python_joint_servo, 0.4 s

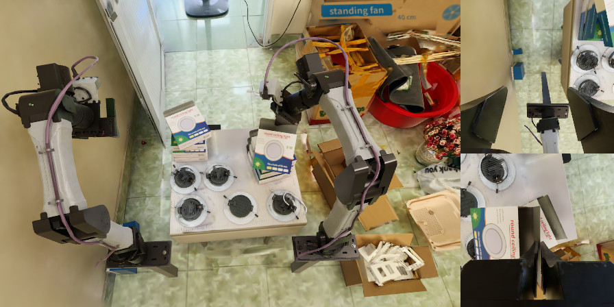R joints 12 100 105 -73 -35 -59, 349 -160 234, 17 63 -76, 98 -22 4, 4. L joints 12 86 111 -87 5 10, 280 359 305, 49 0 -87, 0 -100 0, 87. Camera -165 -12 962, 49 1 -87, -3 -100 -2
right.servo_j([0.209, 1.749, 1.832, -1.282, -0.619, -1.037])
right.gripper.move(0.004)
left.servo_j([0.203, 1.500, 1.940, -1.510, 0.092, 0.181])
left.gripper.move(0.087)

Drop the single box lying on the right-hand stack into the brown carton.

right.servo_j([0.330, 1.468, 1.889, -1.299, -0.414, -0.954])
right.gripper.move(0.001)
